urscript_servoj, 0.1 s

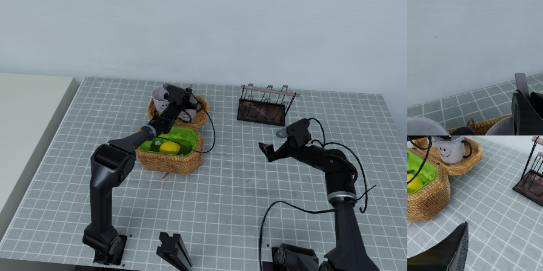R joints -9 67 -57 46 50 -64, 321 -223 271, 67 46 -58, 56 -83 0, 99. L joints -19 121 -84 0 -23 0, 588 92 184, 93 -33 -18, -34 -94 0, 9. Camera -96 -22 911, 54 4 -84, 8 -100 1
servoj([-0.1610, 1.1762, -0.9922, 0.8008, 0.8767, -1.1117]) # right
rq_move(2) # right
servoj([-0.3340, 2.1033, -1.4628, -0.0041, -0.4080, 0.0006]) # left
rq_move(232) # left

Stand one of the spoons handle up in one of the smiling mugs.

rq_move(0) # right
servoj([-0.3424, 2.1117, -1.4505, -0.0222, -0.4224, 0.0127]) # left
rq_move(198) # left
